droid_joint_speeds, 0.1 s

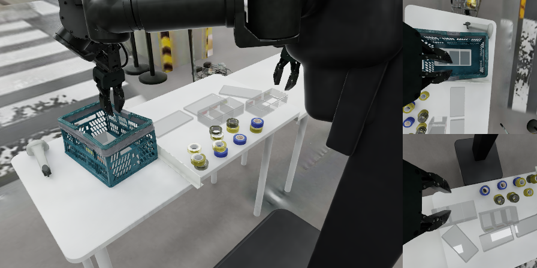R joints 50 -97 -22 -110 -29 23 35, 315 -409 132, 5 20 -98, 97 -25 0, 59. L joints 82 137 77 -65 134 51 37, 555 282 191, 21 -4 -98, 6 -100 5, 21. Camera -291 667 709, 59 -56 -58, -69 -72 0

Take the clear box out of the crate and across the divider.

[0.00, 0.00, 0.00, 0.00, 0.00, 0.00, 0.00, 0.39, 0.39, 0.29, -0.13, 0.40, -0.36, -0.29, -0.48, 0.77]
